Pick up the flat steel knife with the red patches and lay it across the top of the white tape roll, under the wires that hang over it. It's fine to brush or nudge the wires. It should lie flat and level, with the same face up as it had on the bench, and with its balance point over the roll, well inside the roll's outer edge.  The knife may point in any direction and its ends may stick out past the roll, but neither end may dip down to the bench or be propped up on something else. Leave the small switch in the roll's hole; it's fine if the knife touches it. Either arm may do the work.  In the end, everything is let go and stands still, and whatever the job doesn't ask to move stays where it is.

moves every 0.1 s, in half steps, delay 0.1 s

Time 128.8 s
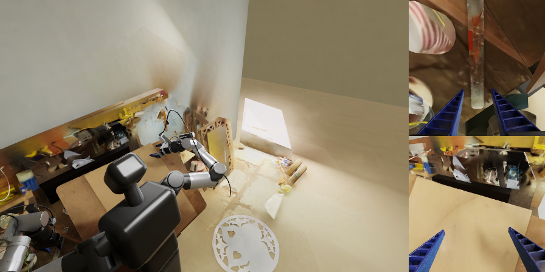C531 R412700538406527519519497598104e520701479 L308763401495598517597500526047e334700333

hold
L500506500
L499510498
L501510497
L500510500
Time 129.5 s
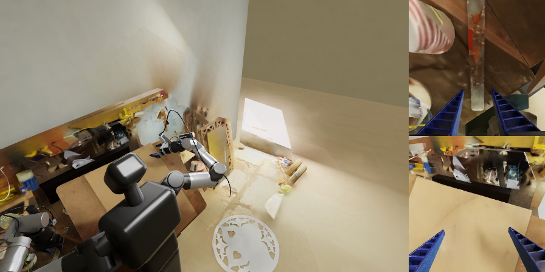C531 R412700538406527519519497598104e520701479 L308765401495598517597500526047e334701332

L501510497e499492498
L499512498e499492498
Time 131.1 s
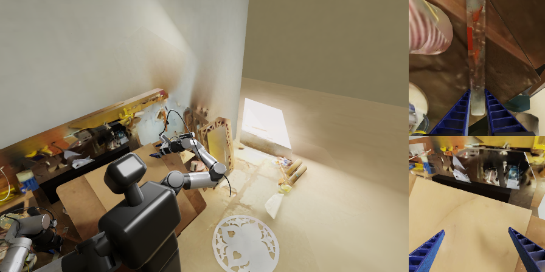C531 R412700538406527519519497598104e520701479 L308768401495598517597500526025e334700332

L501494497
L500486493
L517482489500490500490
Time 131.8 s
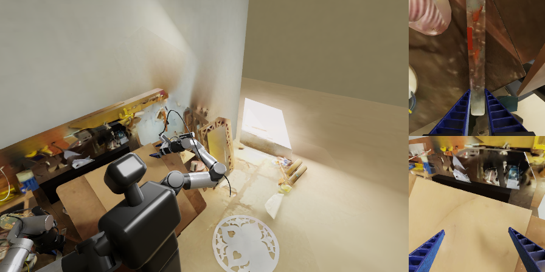C531 R412700538406527519519497598104e520701479 L316764398493598516590500544025e336697327

L559478488500456500490
L551480491498450501490
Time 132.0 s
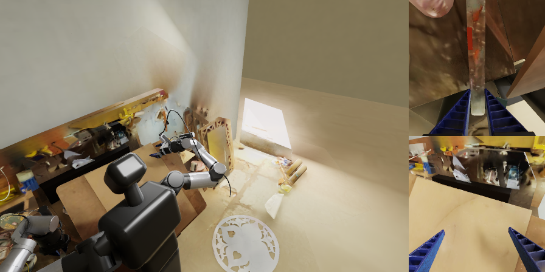C531 R412700538406527519519497598104e520701479 L322762396490598514581500559025e337695325

L543480496499444503490
L525482505501440502490
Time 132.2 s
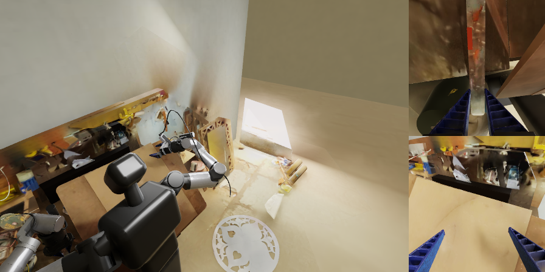C531 R412700538406527519519497598104e520701479 L327760395487599511567500575025e336694325

L514484510501436502490
L498488516500434500490e483488537
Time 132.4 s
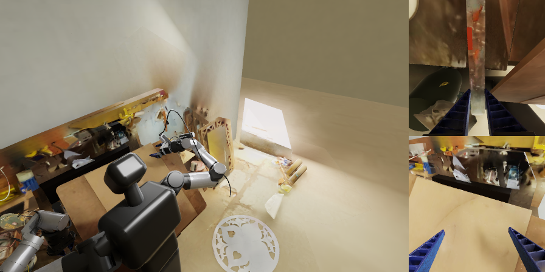C531 R412700538406527519519497598104e520701479 L329758395485599508547500588025e335694327

L489490519500434500490e483484540
L476494522499432503490
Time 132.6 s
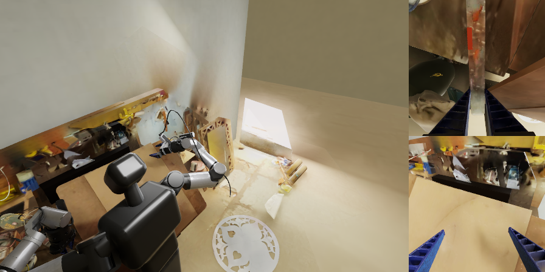C531 R412700538406527519519497598104e520701479 L329757397483599504523500597025e334693331

L471498526498434501490
L463502528500434500490
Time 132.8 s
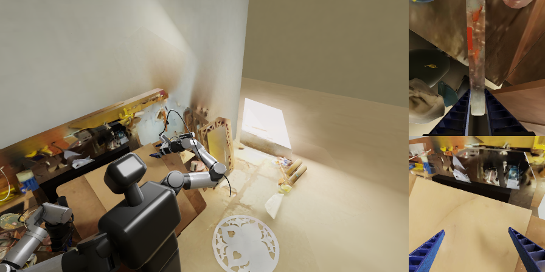C531 R412700538406527519519497598104e520701479 L326757399483598499497500600025e332694336

L456506528500434500490e489486545
L457508525500446500490e492478539
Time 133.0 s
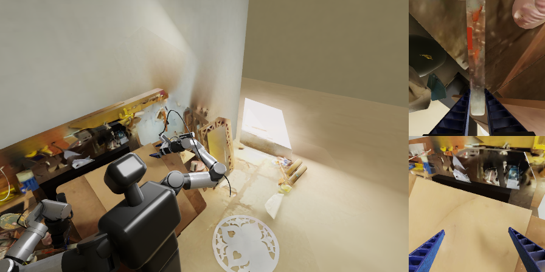C531 R412700538406527519519497598104e520701479 L323757402484599495473500596025e331694341

L456508524501458502490
L474504515500478500490
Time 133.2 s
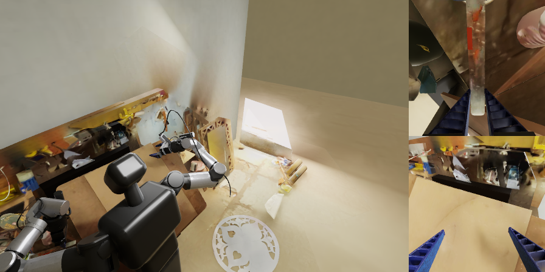C531 R412700538406527519519497598104e520701479 L318758405485598492455500589025e330693345

L491500504
hold
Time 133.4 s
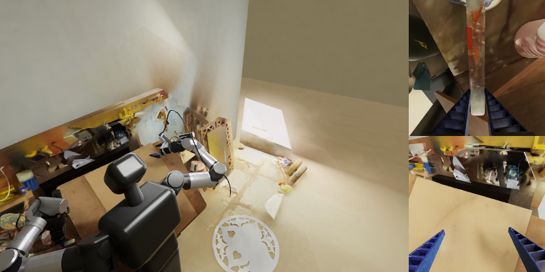C531 R412700538406527519519497598104e520701479 L316758406485598491450500587025e329693347

hold
hold
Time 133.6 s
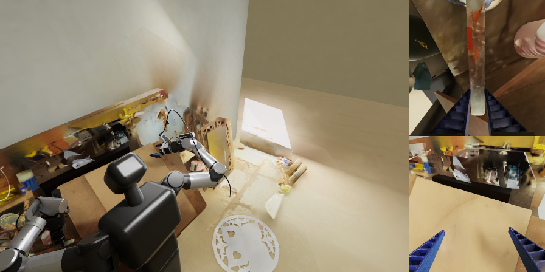C531 R412700538406527519519497598104e520701479 L316758406485599491450500587025e329693347

L481500503500492500490
L464502507500484500490
L447500503501474502490
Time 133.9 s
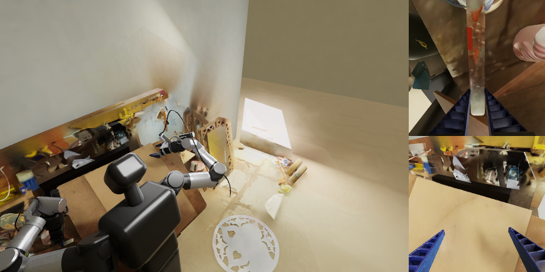C531 R412700538406527519519497598104e520701479 L313759406486599490447501585025e329693348

L440500498500468500490e499476520
L437500483500472500490e498470508
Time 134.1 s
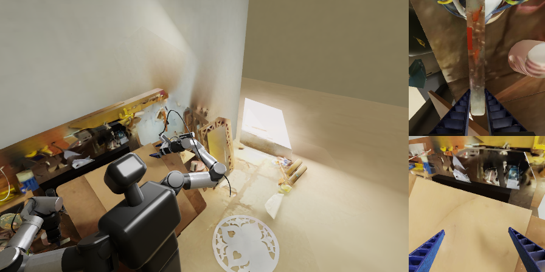C531 R412700538406527519519497598104e520701479 L308759407487599489439500579025e329692349

L434496468499478503490
L444498457498490501490
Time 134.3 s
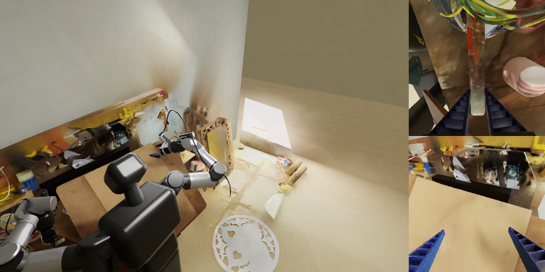C531 R412700538406527519519497598104e520701479 L302759405488599488432501573025e329690350

L450500456500500500490
L457502459
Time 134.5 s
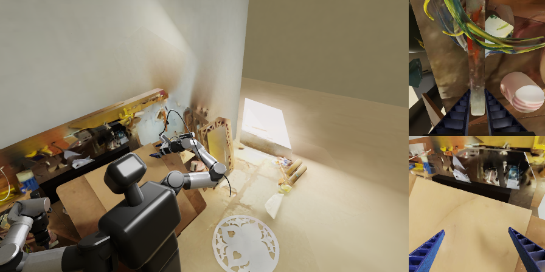C531 R412700538406527519519497598104e520701479 L296758400488598487431501572025e329689349

L464502466501496502490
L478504481e502486492
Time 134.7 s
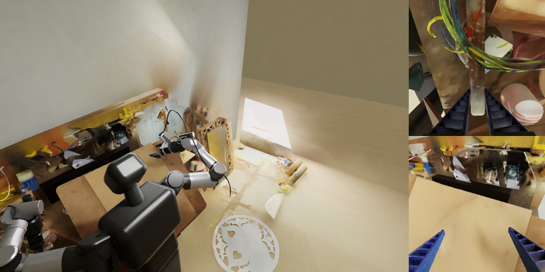C531 R412700538406527519519497598104e520701479 L292759396488598487431501572025e329689347

L488508489e502486496
L492508495
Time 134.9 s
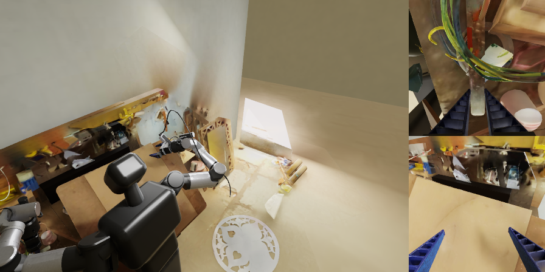C531 R412700538406527519519497598104e520701479 L291759395488598488430500571025e330688346

L496506498
L498504501
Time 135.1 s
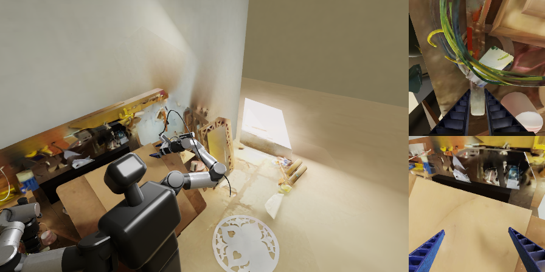C531 R412700538406527519519497598104e520701479 L290760394488598487430500571025e330687346

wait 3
L500502500500500500518
L500502500500500500518
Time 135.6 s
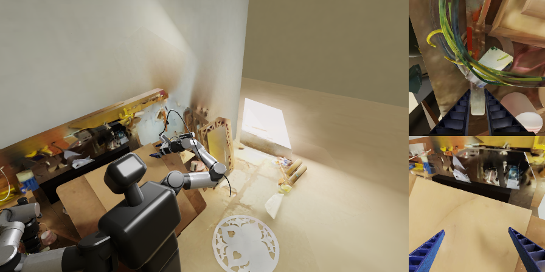C531 R412700538406527519519497598104e520701479 L290760394487598488430500571026e330687346

L500502500500500500515
hold
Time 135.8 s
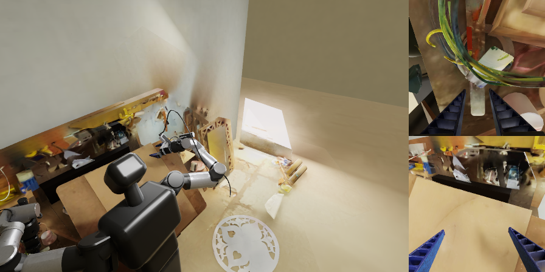C531 R412700538406527519519497598104e520701479 L290760394487598488430500571041e330687346

hold
hold
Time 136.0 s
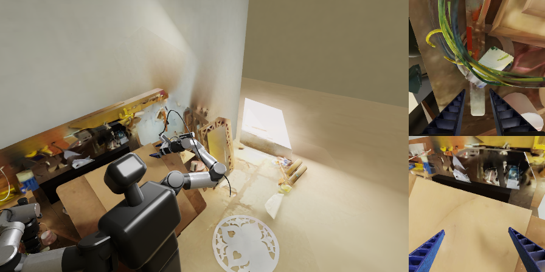C531 R412700538406527519519497598104e520701479 L290760394487598488430500571042e330687346

hold
L500490500
L501480502
L507456507
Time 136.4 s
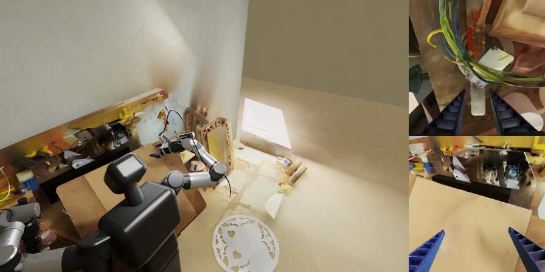C531 R412700538406527519519497598104e520701479 L290760394488598487430500571042e330687346

L510438512
L515428519501500502531
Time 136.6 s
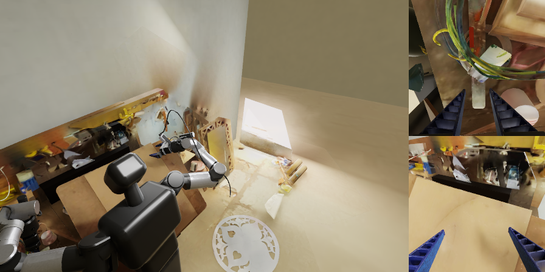C531 R412700538406527519519497598104e520701479 L291755395488598487430501571042e330685346

L519426521500500500531
L517436522502500499540e504458514
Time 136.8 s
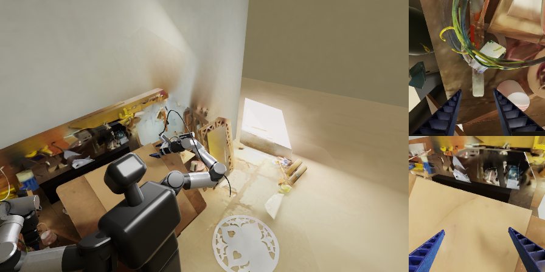C531 R412700538406527519519497598104e520701479 L293748396488598487430501571062e330682347

L516448521503500501533e505458511
L503470505499500503521
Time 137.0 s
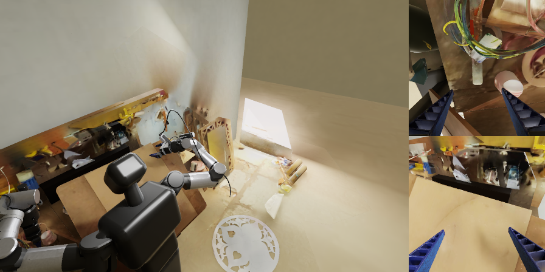C531 R412700538406527519519497598104e520701479 L295742399488599488430501571090e330679349

L501490502498500501506
hold
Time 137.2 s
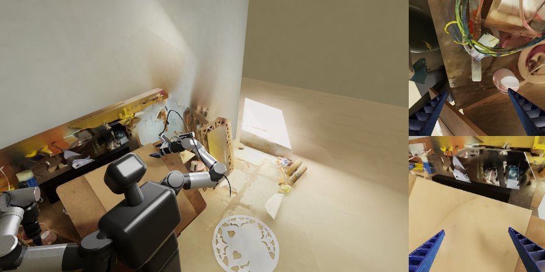C531 R412700538406527519519497598104e520701479 L295740400488598488430500571102e331677349

hold
hold
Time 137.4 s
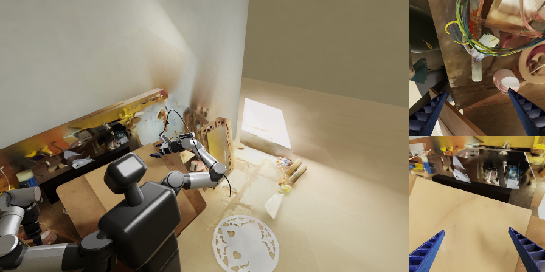C531 R412700538406527519519497598104e520701479 L295740400488598487429500571103e331677350

hold
hold
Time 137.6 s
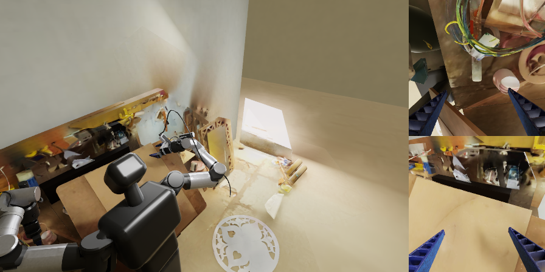C531 R412700538406527519519497598104e520701479 L295740400488598487429500571103e331677350

hold
hold
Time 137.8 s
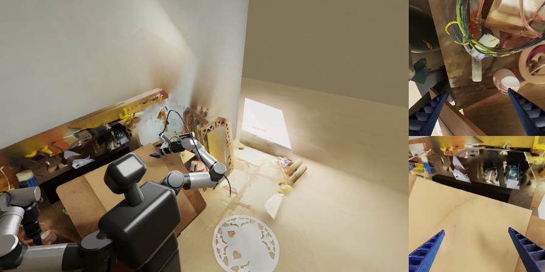C531 R412700538406527519519497598104e520701479 L295740400488598487429500571103e331676350

hold
hold
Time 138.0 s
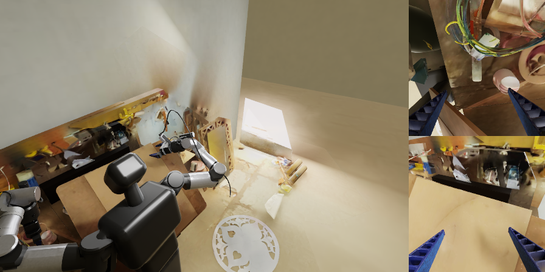C531 R412700538406527519519497598104e520701479 L295740400488598487429500571103e331676350

hold
hold
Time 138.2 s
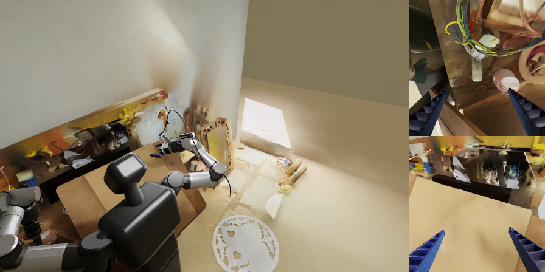C531 R412700538406527519519497598104e520701479 L295740400488598487429500571103e331676350

hold
hold
